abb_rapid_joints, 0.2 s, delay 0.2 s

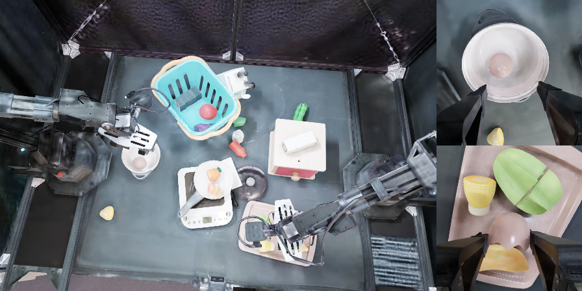R joints 28 6 29 -1 52 19, -162 -171 39, 0 2 -100, 99 17 0, 44. L joints 8 -26 47 1 65 -68, 30 260 112, 3 -5 -100, -26 -96 4, 53. Camera -234 21 923, 34 1 -94, 7 -100 2
T_ROB_R: MoveAbsJ [27.6,6.4,29.1,-0.6,52.4,19.5], vmax, fine, tool0;
T_ROB_R: g_MoveTo 43.8;
T_ROB_L: MoveAbsJ [8.1,-25.6,46.7,1.4,65.1,-68.3], vmax, fine, tool0;
T_ROB_L: g_MoveTo 53.0;

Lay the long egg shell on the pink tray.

T_ROB_R: MoveAbsJ [27.7,6.5,30.0,-0.6,52.3,19.7], vmax, fine, tool0;
T_ROB_R: g_MoveTo 0.0;
T_ROB_L: MoveAbsJ [7.9,-24.6,47.6,1.4,65.3,-68.7], vmax, fine, tool0;
T_ROB_L: g_MoveTo 52.4;
